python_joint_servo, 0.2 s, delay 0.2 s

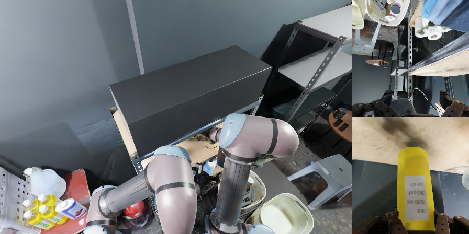R joints 78 -57 128 -216 -38 -28, 613 -88 143, 67 66 -35, -70 71 1, 54. L joints 5 -44 135 -247 -51 -15, 349 -191 81, 70 -65 -31, 68 73 0, 87. Camera -80 -4 989, 66 1 -75, -1 -100 -2
right.servo_j([1.359, -0.988, 2.230, -3.775, -0.666, -0.485])
right.gripper.move(0.054)
left.servo_j([0.095, -0.762, 2.362, -4.316, -0.883, -0.264])
left.gripper.move(0.087)

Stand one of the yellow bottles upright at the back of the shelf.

right.servo_j([1.427, -0.940, 2.141, -3.783, -0.727, -0.421])
right.gripper.move(0.015)
